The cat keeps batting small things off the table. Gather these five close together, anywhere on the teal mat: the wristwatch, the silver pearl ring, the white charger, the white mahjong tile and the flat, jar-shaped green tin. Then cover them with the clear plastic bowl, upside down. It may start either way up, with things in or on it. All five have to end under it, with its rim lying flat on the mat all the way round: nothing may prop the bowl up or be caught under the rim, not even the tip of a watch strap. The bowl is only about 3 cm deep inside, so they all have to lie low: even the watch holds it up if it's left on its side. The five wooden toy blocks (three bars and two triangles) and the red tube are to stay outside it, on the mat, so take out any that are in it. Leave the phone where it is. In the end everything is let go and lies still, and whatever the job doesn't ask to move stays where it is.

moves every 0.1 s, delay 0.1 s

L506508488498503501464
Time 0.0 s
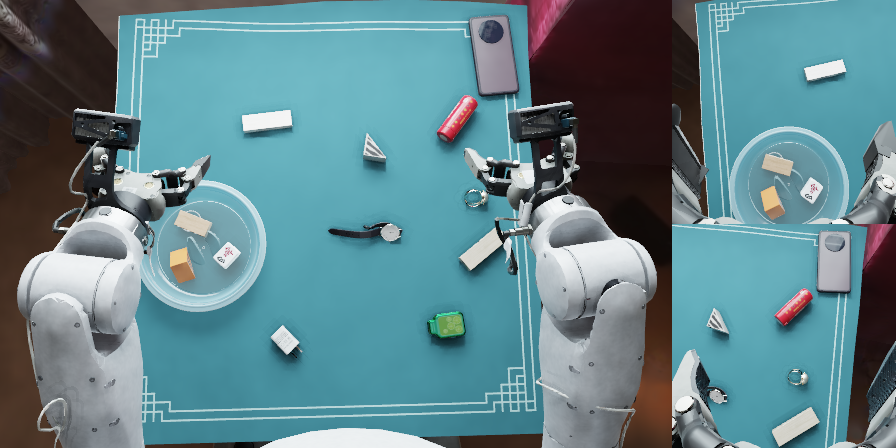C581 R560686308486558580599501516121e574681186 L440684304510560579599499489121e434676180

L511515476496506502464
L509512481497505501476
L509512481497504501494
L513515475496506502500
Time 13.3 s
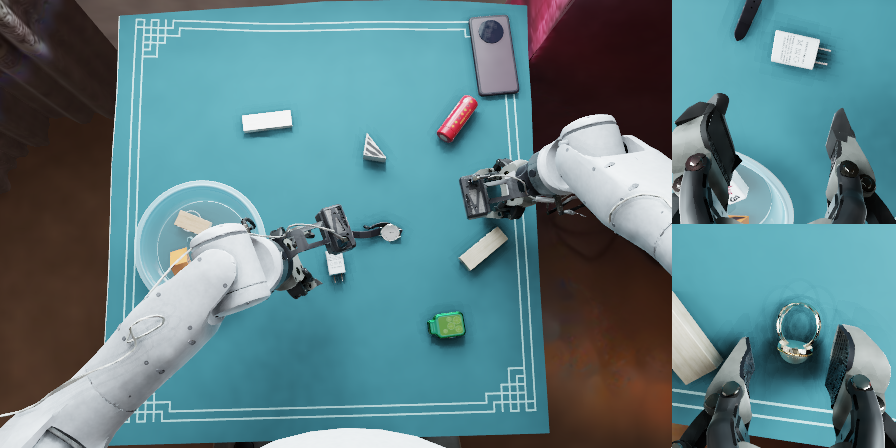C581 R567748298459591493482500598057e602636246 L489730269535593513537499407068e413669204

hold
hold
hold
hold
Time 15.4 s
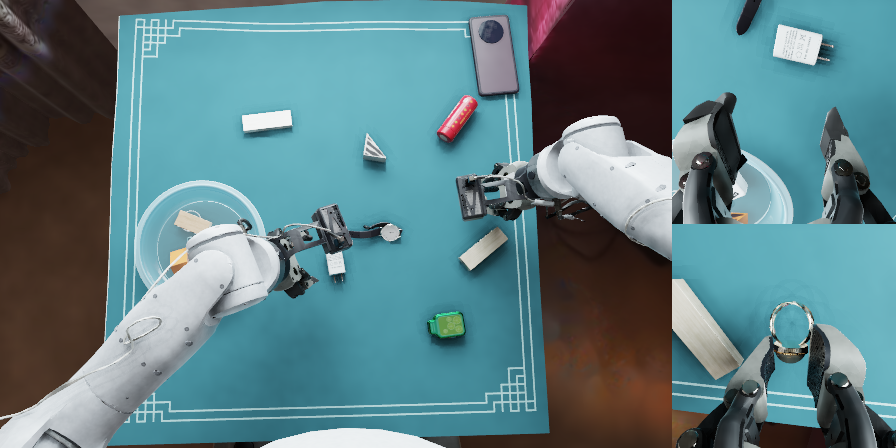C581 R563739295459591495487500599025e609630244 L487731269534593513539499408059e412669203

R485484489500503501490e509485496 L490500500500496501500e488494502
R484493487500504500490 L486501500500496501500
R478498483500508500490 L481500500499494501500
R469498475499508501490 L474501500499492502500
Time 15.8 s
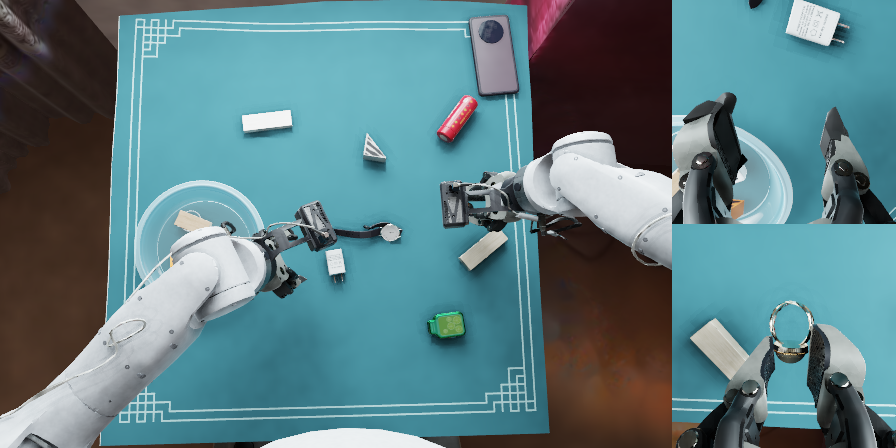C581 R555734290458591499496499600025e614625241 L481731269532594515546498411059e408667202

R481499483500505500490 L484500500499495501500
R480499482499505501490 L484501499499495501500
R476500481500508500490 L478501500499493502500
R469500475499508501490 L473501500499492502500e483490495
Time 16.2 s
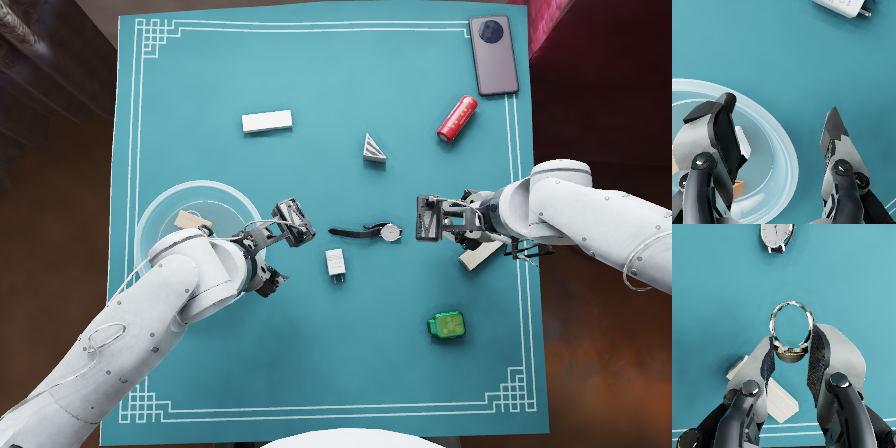C581 R546734284458591504507499600025e615626239 L472731269528595516554498416059e404665199

R479500482499504501490 L483500500499495501500e487491499
R480503483499504500490 L482501500499495502500
R475506482500506500490 L479500500499493501500
R469508475499505501490e494518500 L474501500499492502500
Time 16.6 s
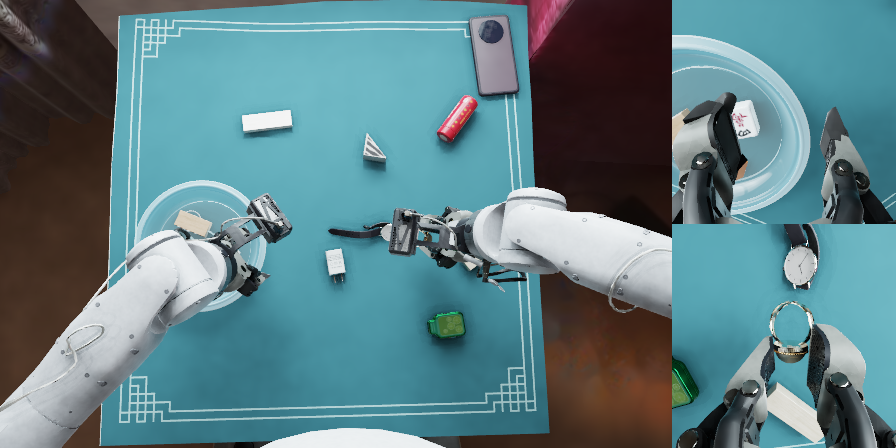C581 R537735277459591508517499599025e615628239 L464731269525595517561498421059e399662198

R479506482499503501490e496514498 L483501499500495501500
R486511488499502501490 L485500499500495501500
R491516493 L482500499499494501500
R492517492 L481501500499494501500e490491499
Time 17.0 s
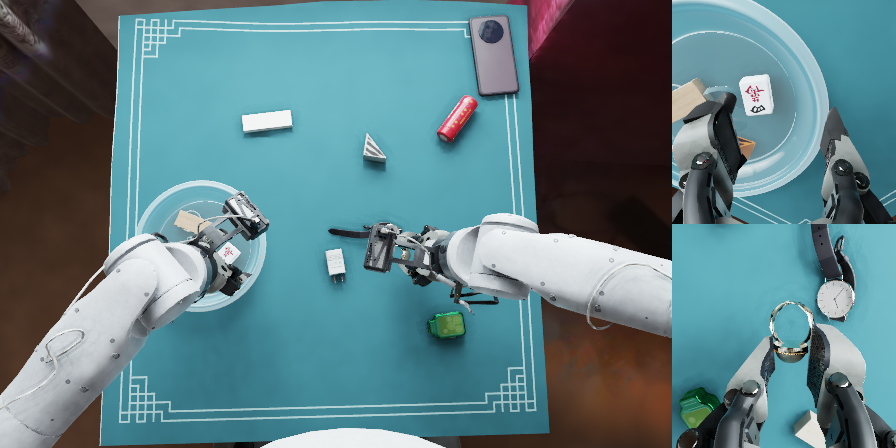C581 R529738272459590510522499598025e612633239 L456731269521596519568499426059e396660195

R494514493500501500490 L485501500499495501500e491491500
R496512496 L489501500500497501500
R499511497 L493500500500498501500
R500509499 L495500499
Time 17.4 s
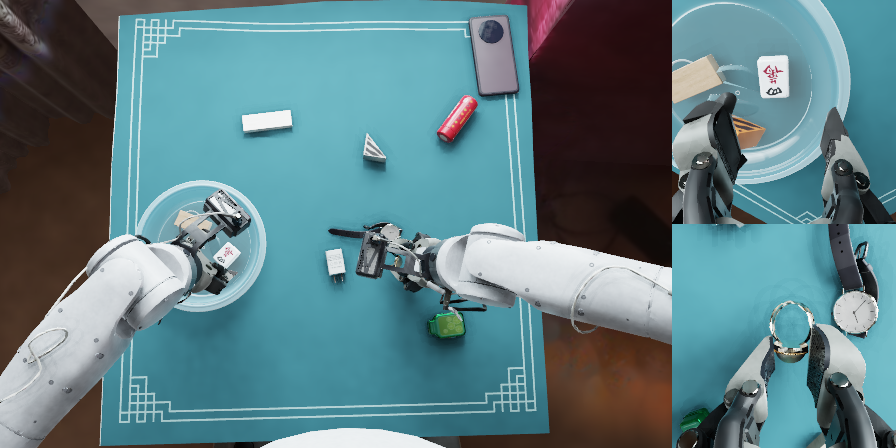C581 R527743270458590510523499597025e610636240 L450732269519596519572500431059e393657194

R500508499 L496500500500498500500
R500508499 L495500500
R501508499 L495500500499498500500
R501507499 L496500500
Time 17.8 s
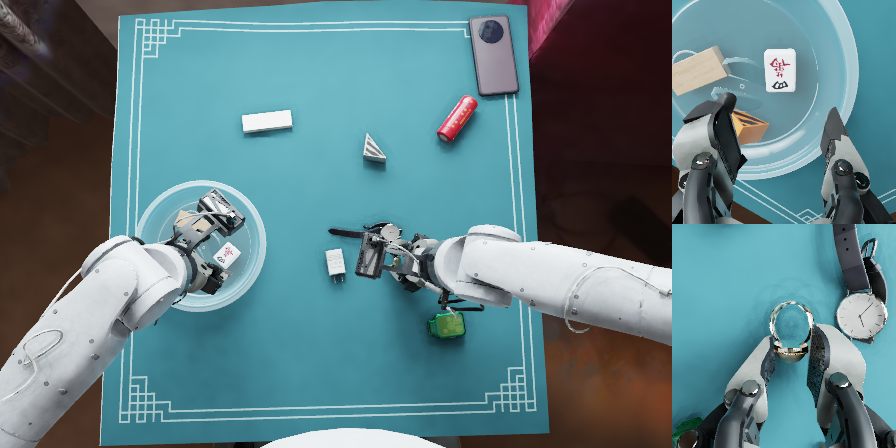C581 R527746270458590510523499597025e609638240 L449731269518596519573500432059e392657194

R500504499 L497501500
R500502499 L498501500e496496503
Le497497503
hold
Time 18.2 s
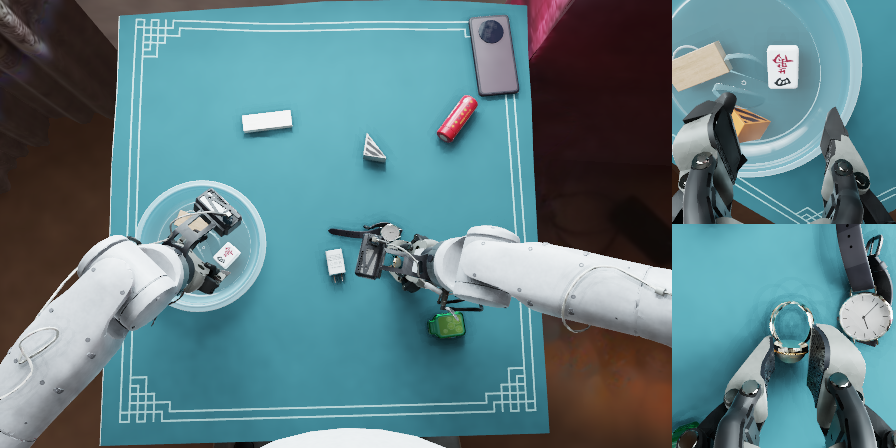C581 R527748270459590510523499597025e608638241 L448732269518597519574499433059e392656194

hold
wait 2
R500500500500500500514 L502508502
R500500500500500500510 L504516504
R500500500500500500508 L505521504
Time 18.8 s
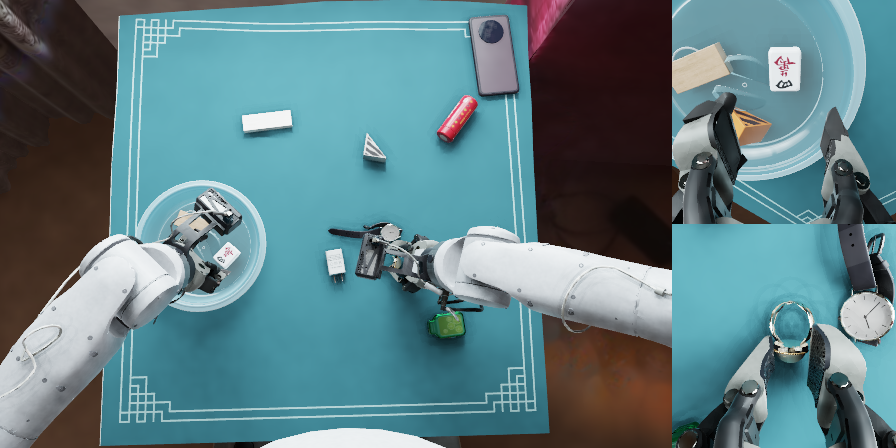C581 R527748270459590510523499597029e608638240 L448734269518597519574499433059e392656195

L505522504
R501485499 L505521504
R501471498 L505520503
R500475501 L503512502
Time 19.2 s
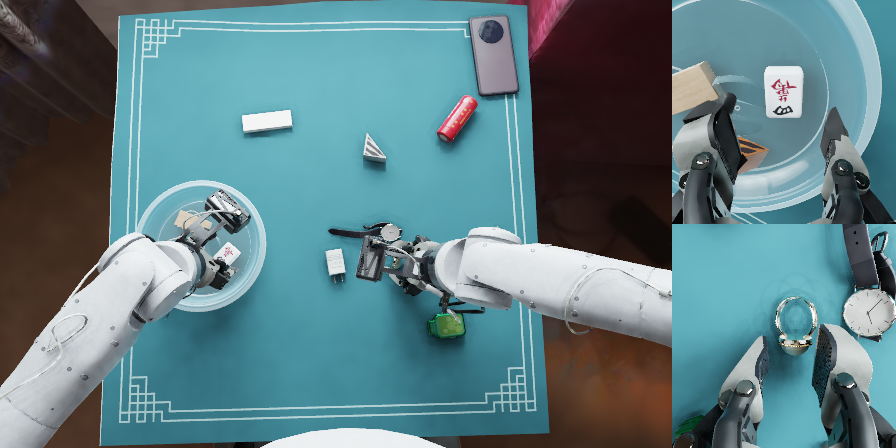C581 R527745269459591509522500597034e610637240 L450742271518597519574499433059e396660196

R504481496500506500500 L502509501
R509484489500510500500 L502508503
R508484486500510500500 L503509502
R507489490500508500500 L502506501
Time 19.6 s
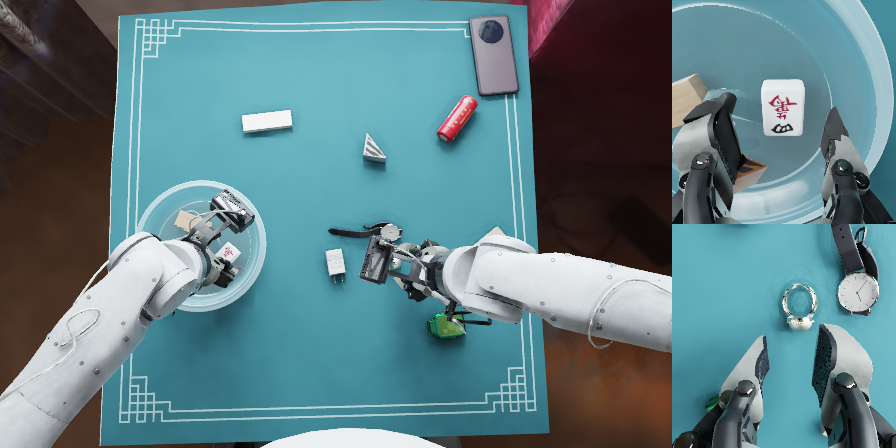C581 R529737266460591514531499595034e615634237 L450746272518597519574499433059e398661197

R504491492499506501500 L501503500
R505492492499505500500
R504493493500504500500
R503494494500504500500
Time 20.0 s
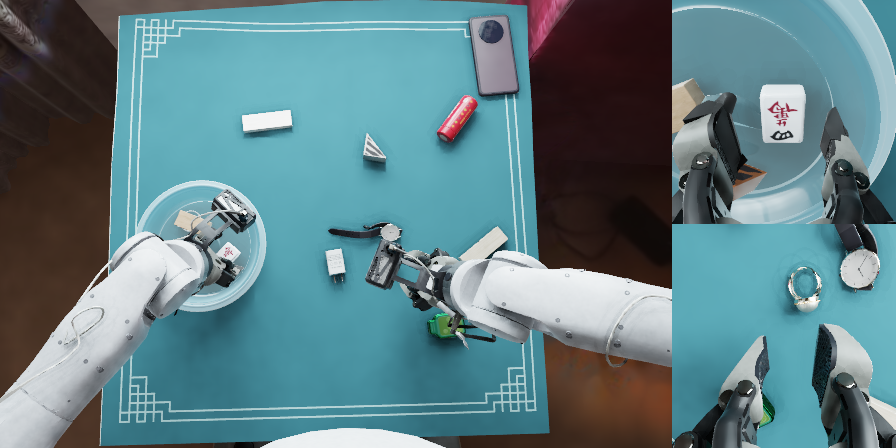C581 R531733263461591517539500592034e618632233 L451748272518597519574499433059e399662197

R503496494500504500500
R503496494499503500500
R503496494499503500500
R503496496500503500500e505502492
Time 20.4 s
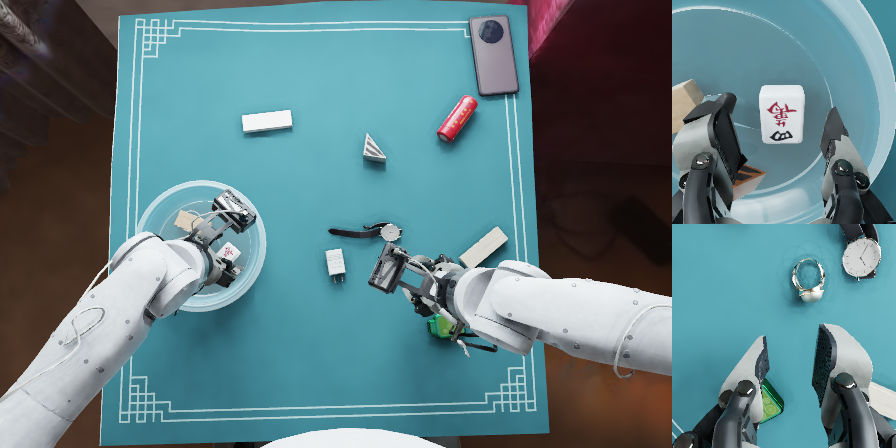C581 R532732261462591519544500590034e620632231 L451748272518597519574499433059e399662197

R502497497e504502493
R501499498
hold
hold
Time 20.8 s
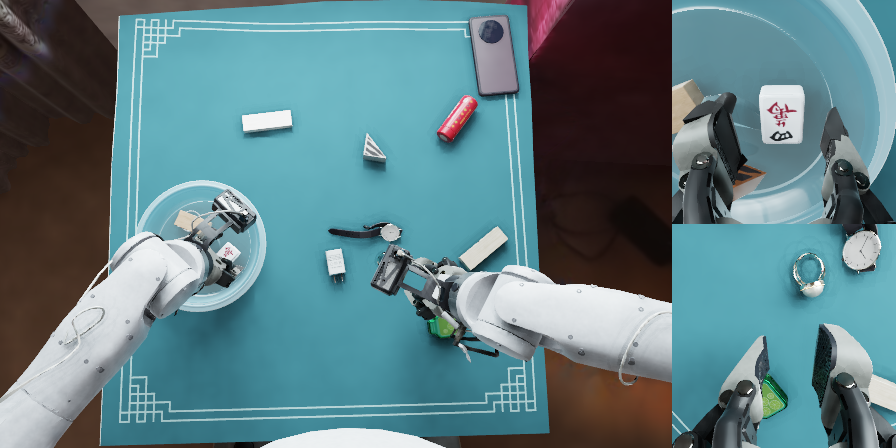C581 R533731260462591519545500589034e621632229 L451748272518597519574499433059e399662197

hold
R502500497500504500540 L500500500500500500460
R504500494500507500540 L500500500500500500460
R504501490499508500540 L500500500500500500460
R505501489499509500528 L500500500500500500470
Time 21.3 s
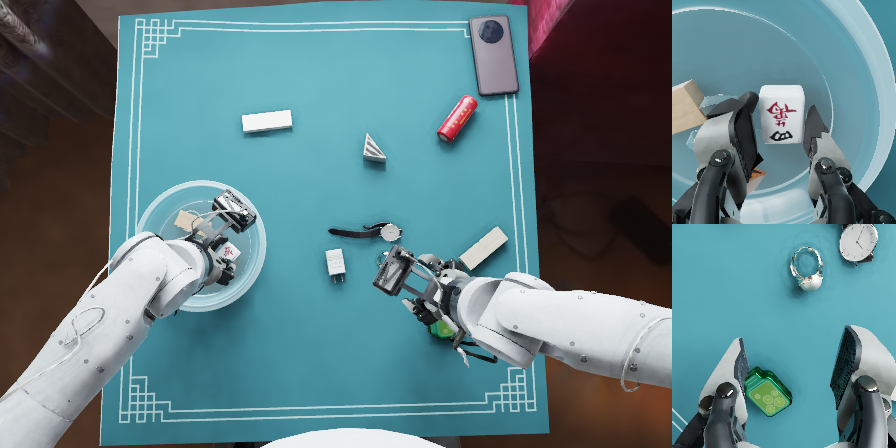C581 R534731259464591522551499586071e622632228 L451748272518597519574499433031e399662197

R506501488499511501516 L500500500500500500470
R506502486500512501506 L500500500500500500470
R507502485499512500500
R506502484499512500500
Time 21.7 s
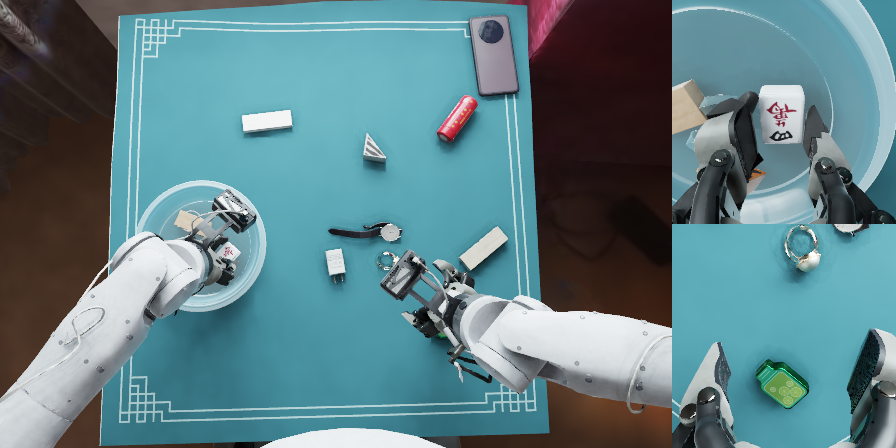C581 R537731256468590528565499576092e623633224 L451748272518597519574499433031e399662197

R506502486499512500500 L501485500
R506502486499511501500 L502470500
R504501491499507501500 L502473502
R504501491499506500500 L513481502501504500490
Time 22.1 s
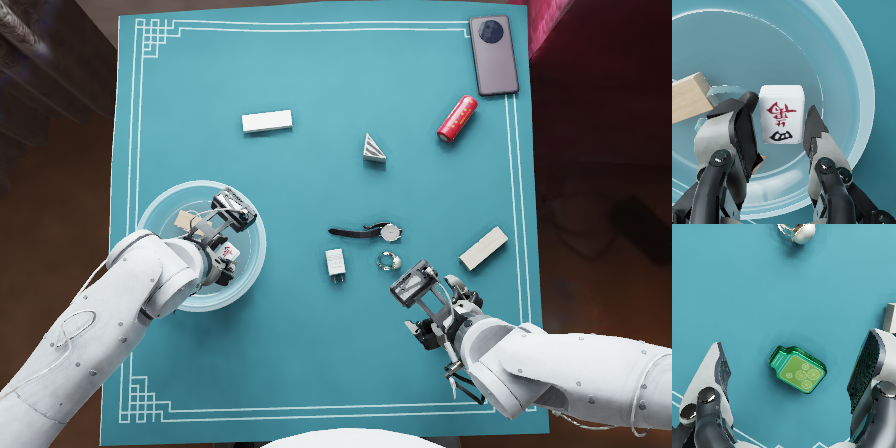C581 R539732251473591533576500565092e624635221 L452741272518597518574499433031e398661198

R504500493500508500500 L525482499500509500490
R503501490500508500500e502507489 L534478500501511499490
R502501493500505500500e501506490 L522486501501507500490
R502501492499505500500 L524494500501508500490
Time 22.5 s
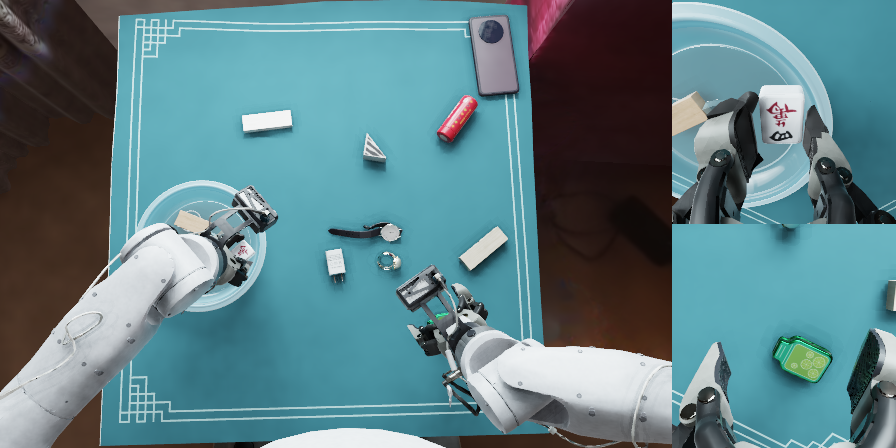C581 R541732248477590536582499557092e625637218 L460734272520597517566500425031e399661201

R504501493499507500500 L530498499500511500490
R504501491499508501500 L538498498500512499490
R503501493500505501500 L524498500500508500490
R503501493500505500500 L525499499500508500490e509500518
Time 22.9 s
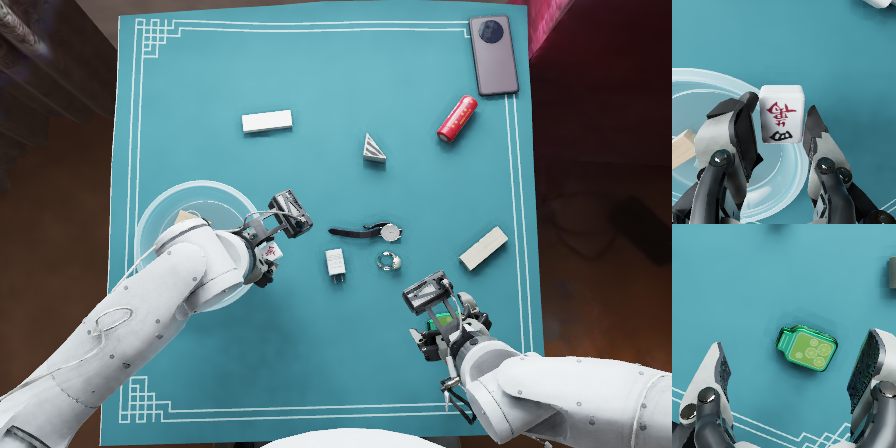C581 R542732246480591537587500549092e625638216 L472733271522596514555500416031e404664206

R504501493500507500500 L531500499500510500490e512500522
R503501491499507500500e501508488 L538499499500512500490
R502501493499505500500e501507488 L526499499500509500490
R502501492499506501500 L525499500500508500490
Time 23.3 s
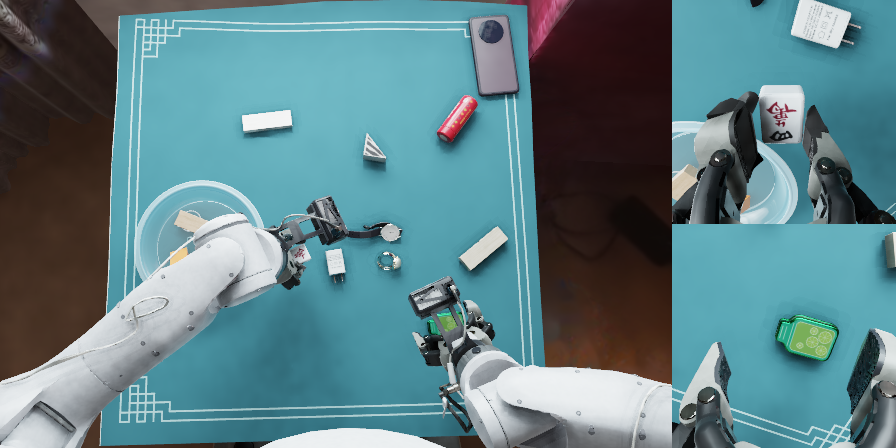C581 R544732244483591539591499541092e625640212 L484733270524597511542500409031e410665213

R504501492500507500500 L530500499500510500490
R504501491499508500500 L538499499500513500490
R504503490498506500500 L525500500500508500490e513496519
R503503488498506501500 L524503500500507500490e513496518
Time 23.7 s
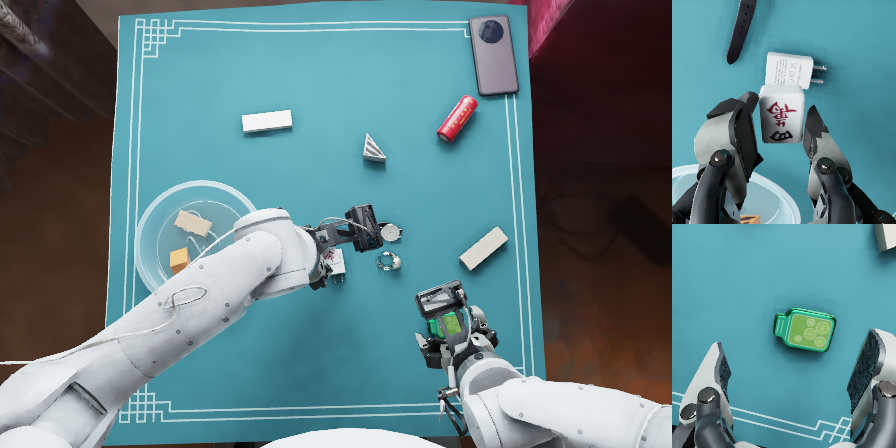C581 R546732242487590541595499532092e625645203 L497733270525596507529499404031e418666219

R503501491499507501500 L528508500500509501490
R503502489499508500500 L535509498500510500490
R501502490499505500500e495509472 L523506499500506500490
R500503489498505501500 L513512500500503500490
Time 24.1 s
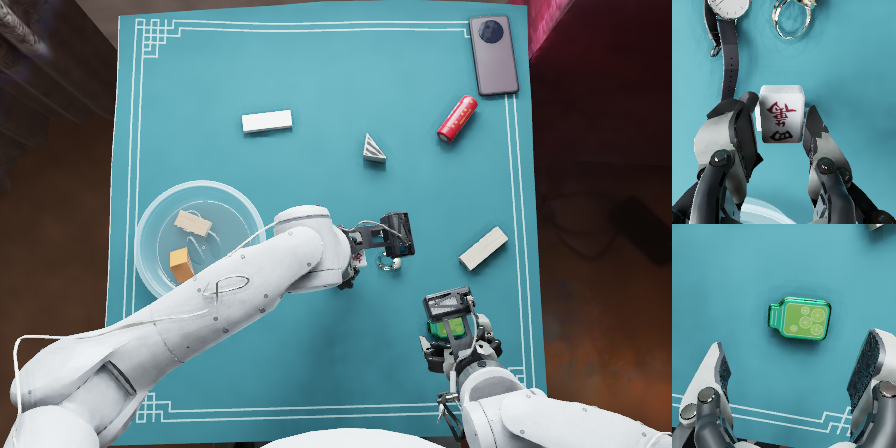C581 R547733240491590542597499524092e624648192 L508735269526597504517499401031e426665225

R502501494499505501500 L509517501500502500490
R501501494499504501500 L508518499500502501490e509499505
R501500495500503500500 L506514499e507498505
R500500496500503500500e494505483 L503511500
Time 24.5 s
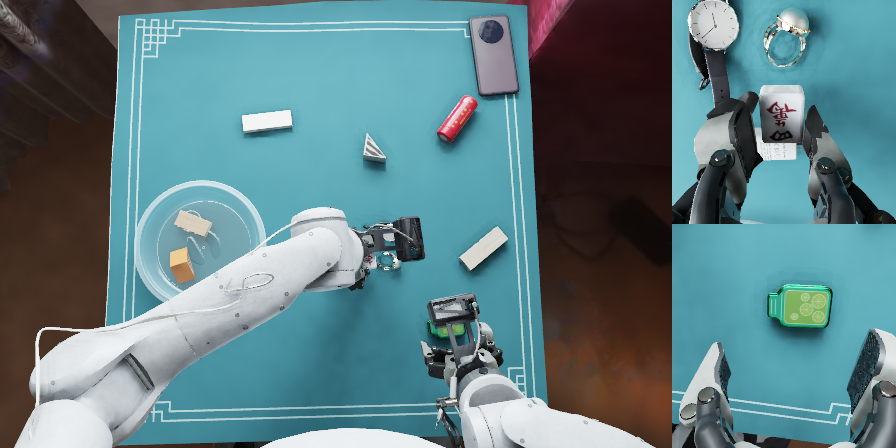C581 R548733238493591542598499518092e623650185 L512742269526597503514500401031e430666226

R499501496 L500510501
R499501497 L499508501
R500500499500501500500 L499507500
R500500499e493504483 L500507499
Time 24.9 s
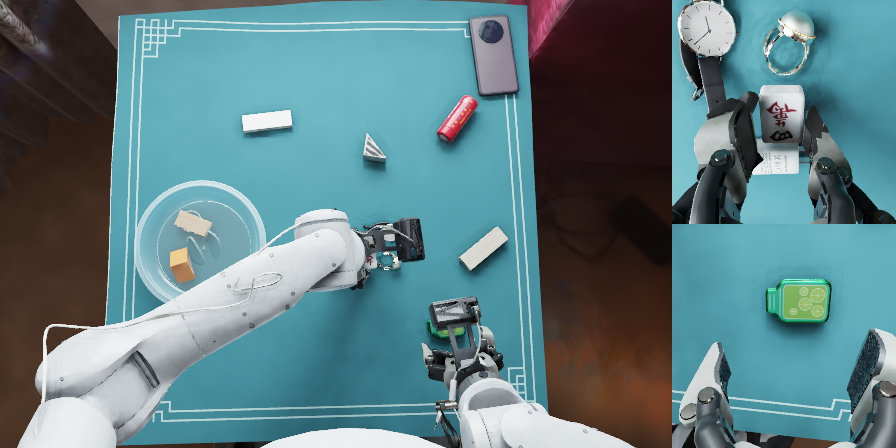C581 R549733236494591542599499516092e621651181 L512745270525597504514500401031e431665227

R500500499500502501500e492505479 L500508499
R501501496499503501500 L500508499
L500505498
Re495503489 L500502498
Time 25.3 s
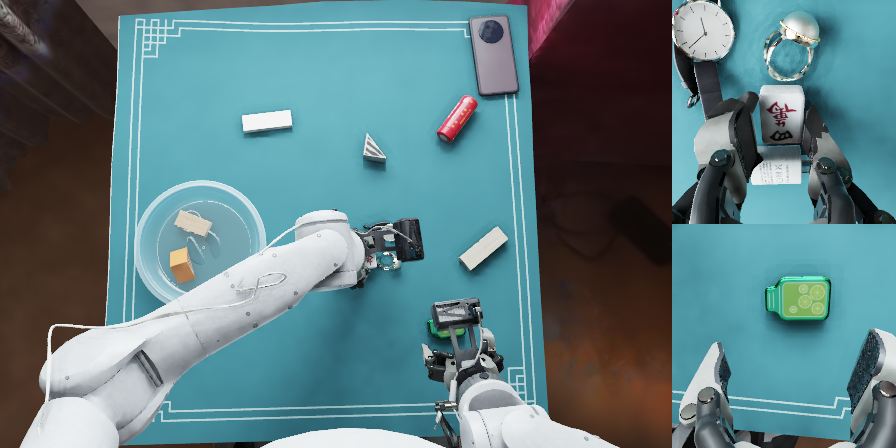C581 R549733236494591542599500514092e620652176 L512748270525597504514500401031e432666227

Re495503489
hold
hold
hold
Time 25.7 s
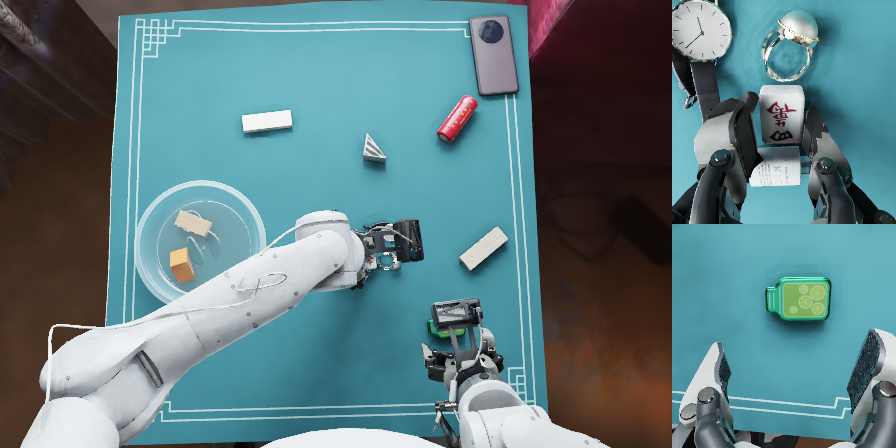C581 R548733236494591542599500514092e619652174 L512748270525597504514500401031e432666227

hold
hold
hold
hold
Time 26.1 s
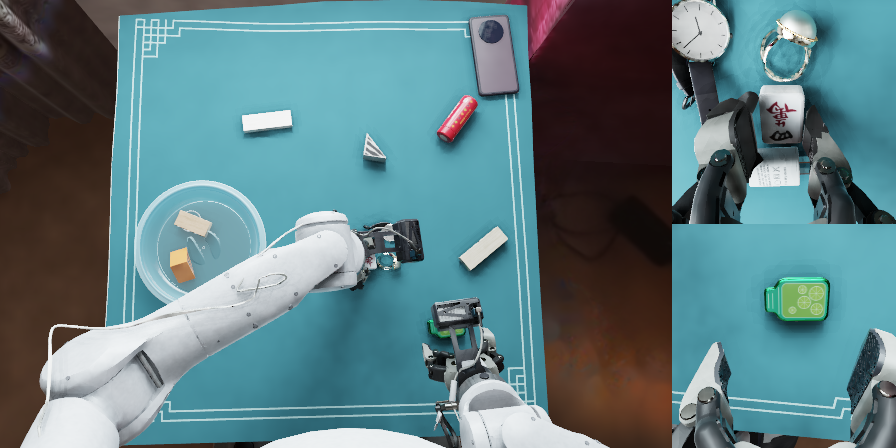C581 R549733236494591542599500514092e619652174 L512748270525597504514500401031e432666226

hold
L500500500500501500514
L500500500500501500510
L500500501500500500508
hold
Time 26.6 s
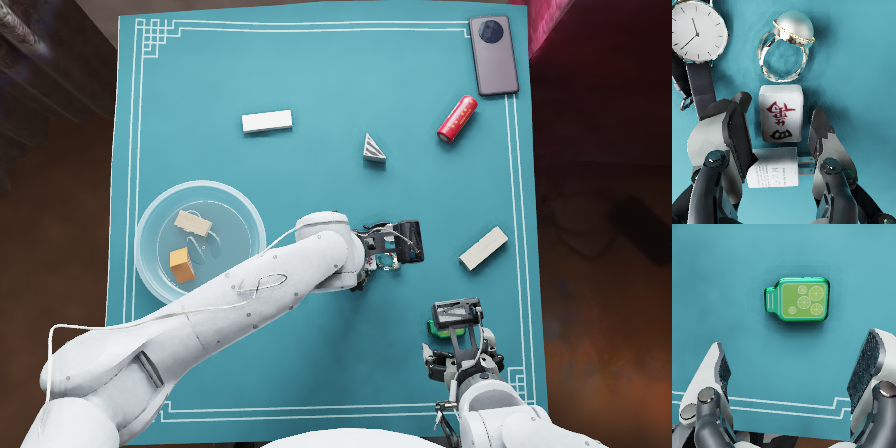C581 R549733236494591542599500514092e619652174 L512748269525597503513500401040e432666226

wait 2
L499483501
L498467501
L485461505502492498500
L470464507502484497500
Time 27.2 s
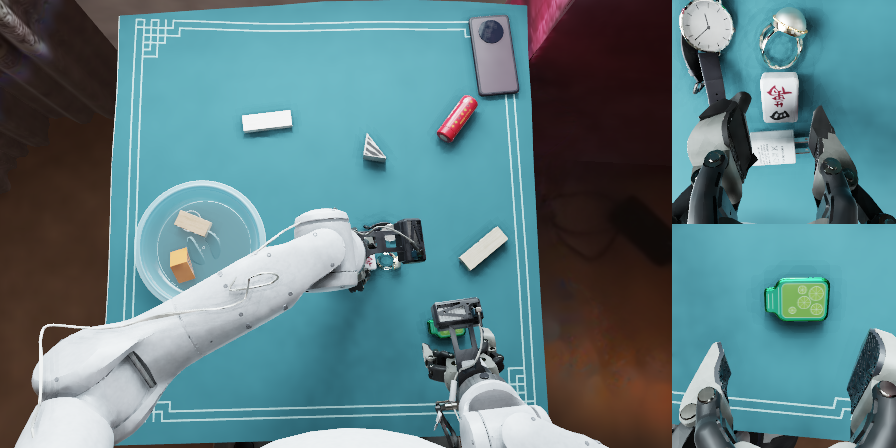C581 R549733236494591542599500514092e619652174 L511740270525597504515500401040e429665226

L461480505501483497500
L463490505502485497500
L465496503501487498500
L466498503501488498500
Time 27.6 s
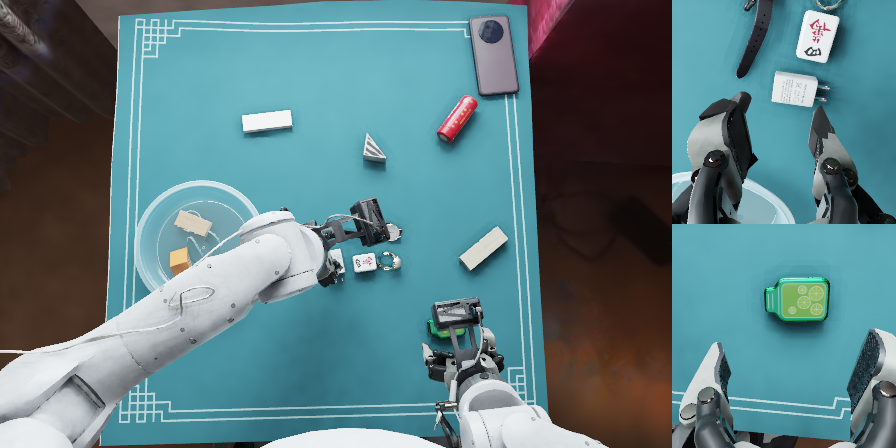C581 R549733236494591542599500514092e619652174 L497732272527595513537502407040e415664220

L464500504501487498500
L463501504501487499500
L463500504501487499500
L463500504501487498500
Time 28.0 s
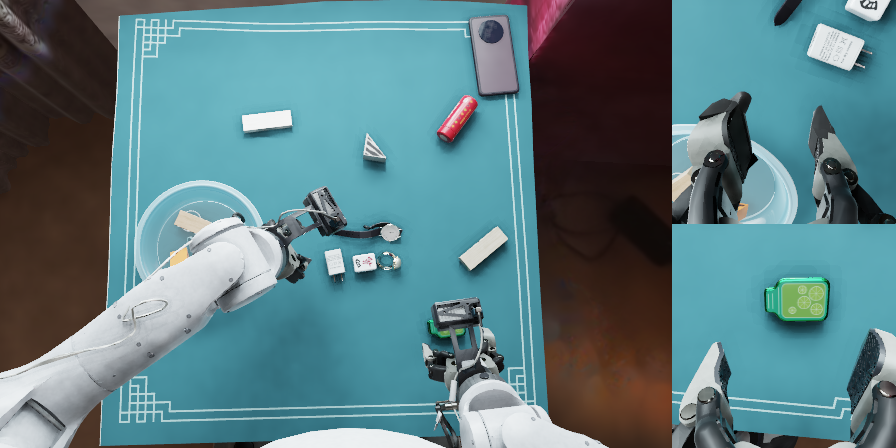C581 R549733236494591542599500514092e619652174 L483732275526594520553503415040e406662213

L462501504501487498500
L462501504501487498500
L463500503501487498500
L463500503500487499500
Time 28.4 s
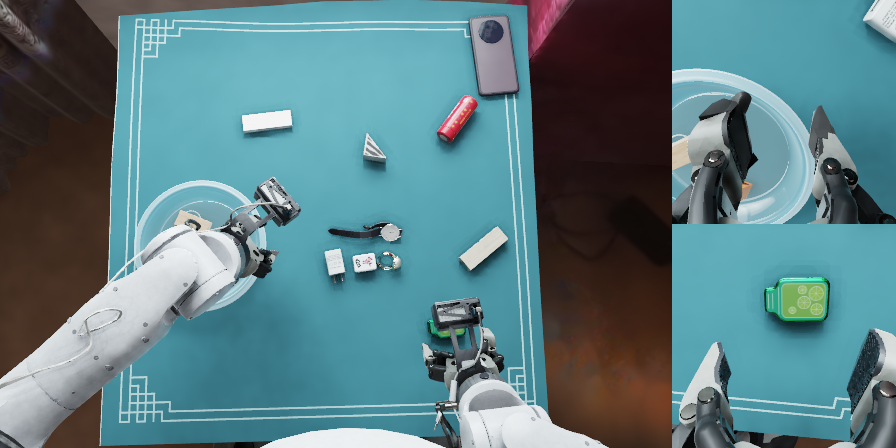C581 R549733236494591542599500514092e619652174 L468732277525593527568503427040e397659206

L463500504500487499500
L462500505501487498500
L462501504501487498500
L464501503501488499500
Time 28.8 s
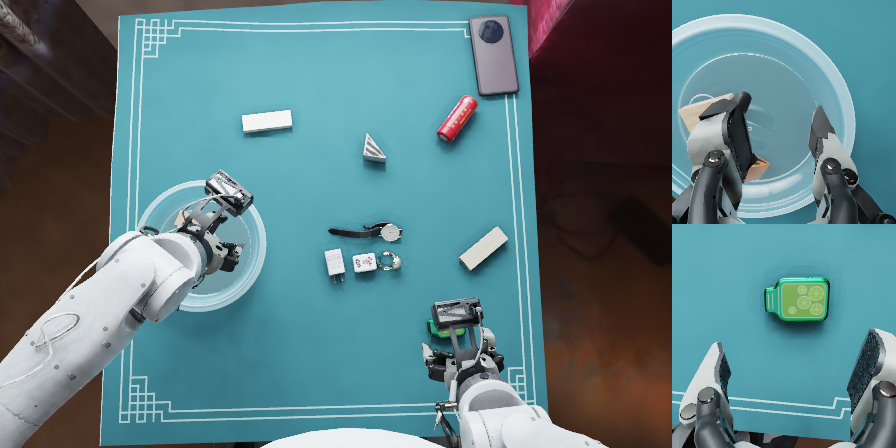C581 R549733236494591542599500514092e619652174 L453732279522592532581501441040e391654200

L469501503501490499500
L474501502501491499500
L478501502500492499500
L482501501500494500500
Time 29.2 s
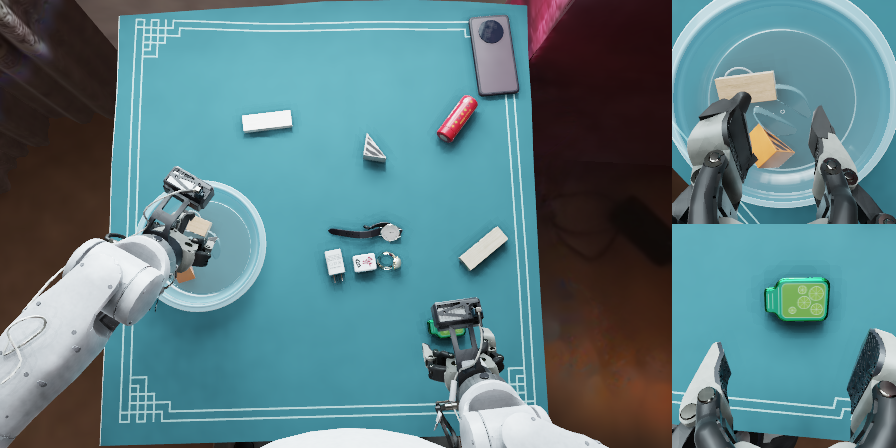C581 R549733236494591542599500514092e619652174 L442732281519591537588501453040e387651195

L485500501500495500500
L489500500500496499500
L490500501500497500500
L490501500500497500500
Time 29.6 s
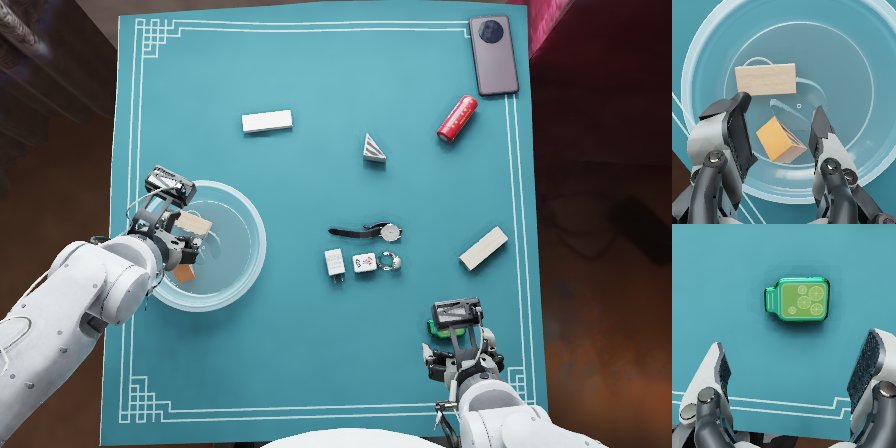C581 R549733236494591542599500514092e619652174 L437732281517591538591500458040e386650194

L491501500500497500500
L491501500500497500500
L493500501
L495500500
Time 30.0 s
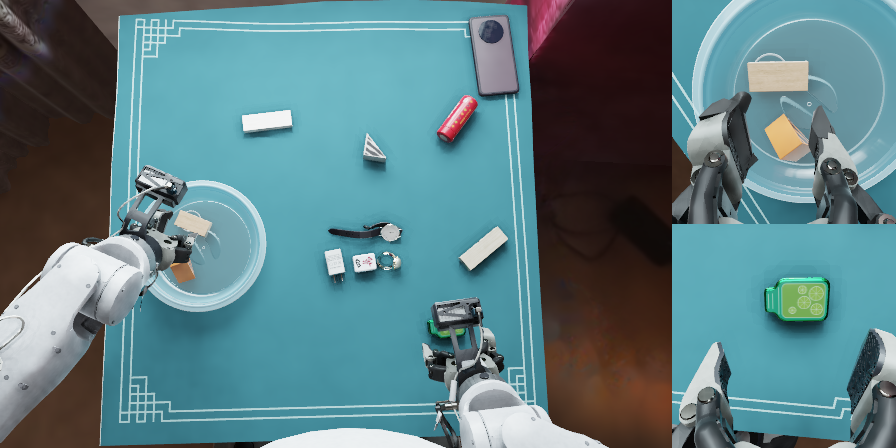C581 R549733236494591542599500514092e619652174 L434732282516591539592500461040e385649193

L497500499
Le502503497
Le502503497
hold
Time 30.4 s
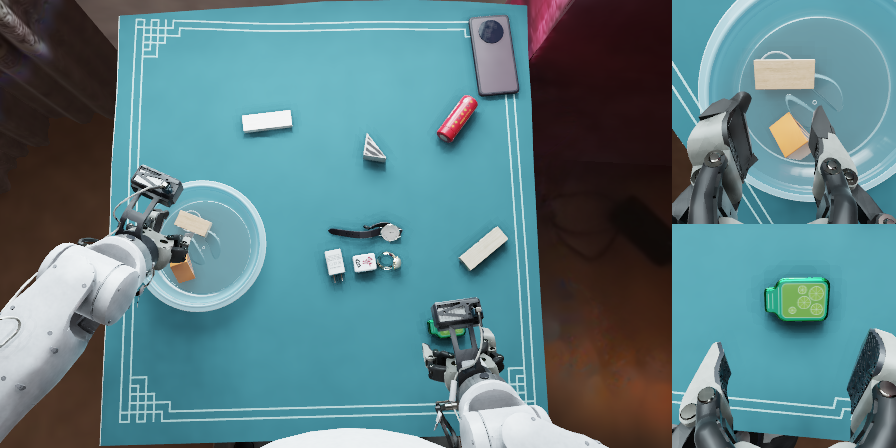C581 R549733236494591542599500514092e619652174 L433732282516591539592500462040e385649192

hold
hold
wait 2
L502511504500499500540
L503521508500499500540
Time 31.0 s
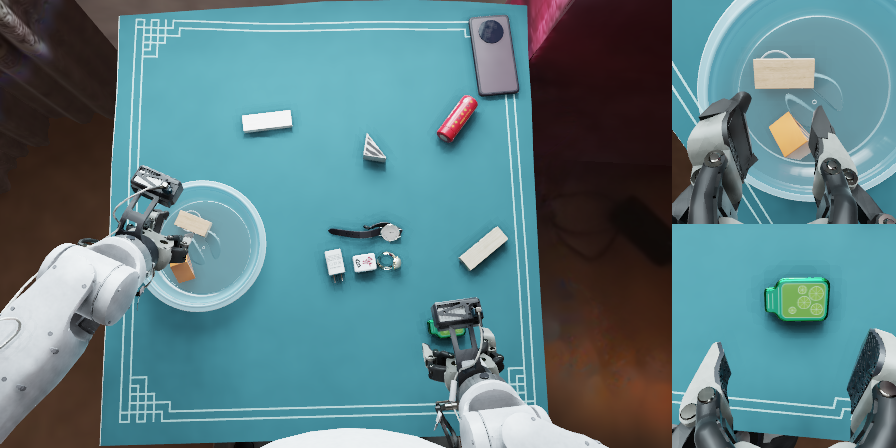C581 R549733236494591542599500514092e619652174 L433733282516591539593500462046e386650192

L503516505500500500535
L502513505500500500516
L502514507500500500506
L502515505
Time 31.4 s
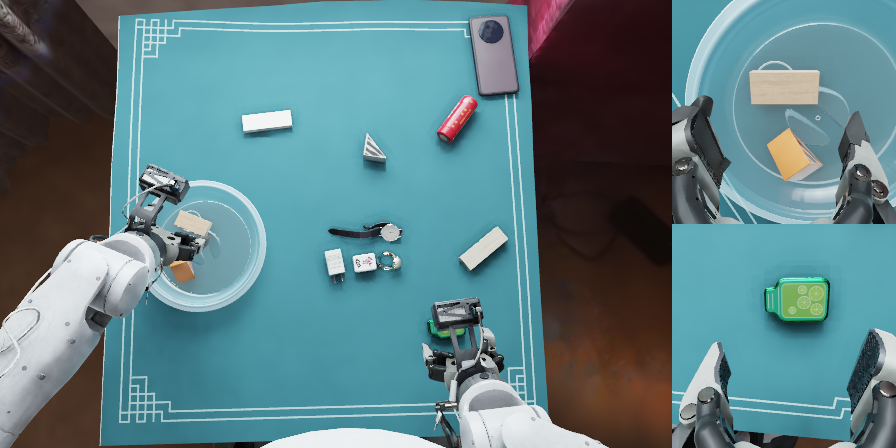C581 R549733236494591542599500514092e619652174 L434739284516591539593500462087e389653194

L502512505
L501507504
L501506503
L501506503
